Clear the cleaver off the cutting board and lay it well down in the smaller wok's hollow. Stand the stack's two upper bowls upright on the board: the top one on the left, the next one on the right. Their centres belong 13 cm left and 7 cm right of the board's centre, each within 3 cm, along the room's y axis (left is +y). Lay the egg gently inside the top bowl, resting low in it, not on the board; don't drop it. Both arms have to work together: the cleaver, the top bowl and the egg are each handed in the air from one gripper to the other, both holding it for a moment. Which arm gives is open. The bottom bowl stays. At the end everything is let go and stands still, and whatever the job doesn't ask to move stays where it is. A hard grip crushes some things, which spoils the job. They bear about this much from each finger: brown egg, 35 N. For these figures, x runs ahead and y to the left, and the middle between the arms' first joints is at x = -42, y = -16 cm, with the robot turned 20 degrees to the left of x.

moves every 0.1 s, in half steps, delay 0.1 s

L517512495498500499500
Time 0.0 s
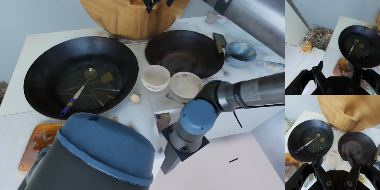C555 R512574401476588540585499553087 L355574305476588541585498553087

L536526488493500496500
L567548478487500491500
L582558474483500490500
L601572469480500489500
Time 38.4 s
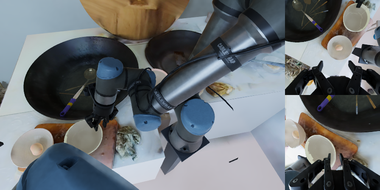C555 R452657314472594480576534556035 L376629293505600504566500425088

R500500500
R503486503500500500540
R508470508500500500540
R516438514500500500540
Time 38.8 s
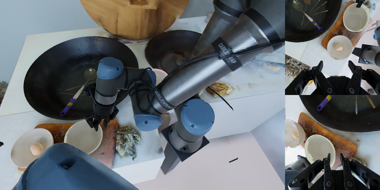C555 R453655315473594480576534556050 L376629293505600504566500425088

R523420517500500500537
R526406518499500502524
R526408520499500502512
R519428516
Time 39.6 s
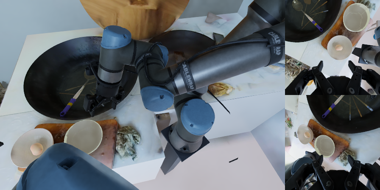C555 R459634319472594479575535556087 L376629293505600504566500425088

hold
hold
hold
hold
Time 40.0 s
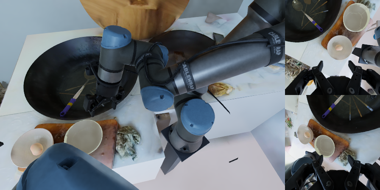C555 R459634319472594479575535556087 L376629293505600504566500425088

hold
hold
hold
hold
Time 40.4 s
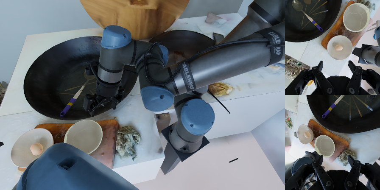C555 R459634319472594479575535555087 L376629293505600504566500425088

hold
hold
hold
hold
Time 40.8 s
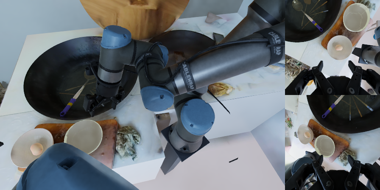C555 R459634319472594479575535555087 L376629293505600504566500425088

done
